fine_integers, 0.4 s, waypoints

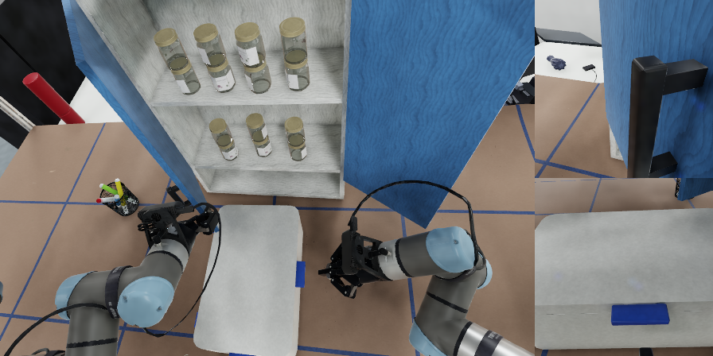R 356 -176 144, 0 74 -67, 100 0 0, 0. L 463 147 252, 81 15 -57, 19 -98 0, 88. Camera 149 -198 923, 51 20 -84, 10 -98 -18
35636,-17625,14412,-17324,-17261,-7652,43,46262,14711,25158,-27022,-2557,-14086,8760

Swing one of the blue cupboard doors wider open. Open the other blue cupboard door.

35640,-17628,14430,-17323,-17260,-7654,26,43284,26939,25112,-27707,-4,-14916,8760
